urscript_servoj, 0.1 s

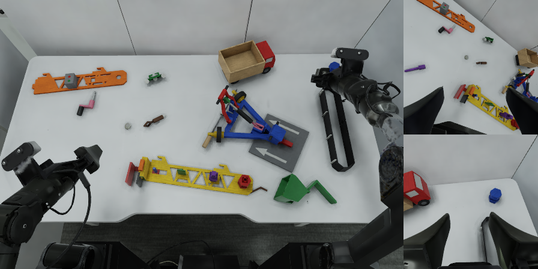R joints -8 109 -68 52 7 -55, 506 -359 142, 75 -1 -66, -5 -100 -5, 54. L joints -4 36 -37 -5 51 -34, 197 272 259, 69 -11 -72, 34 -83 45, 90. Camera 2 -3 847, 40 2 -92, 1 -100 -2
servoj([-0.1355, 1.9065, -1.1789, 0.9069, 0.1235, -0.9586]) # right
rq_move(116) # right
servoj([-0.0653, 0.6228, -0.6474, -0.0806, 0.8860, -0.6021]) # left
rq_move(26) # left

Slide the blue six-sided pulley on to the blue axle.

servoj([-0.2095, 2.0176, -1.3197, 0.8574, 0.1909, -0.9622]) # right
rq_move(115) # right
rq_move(24) # left
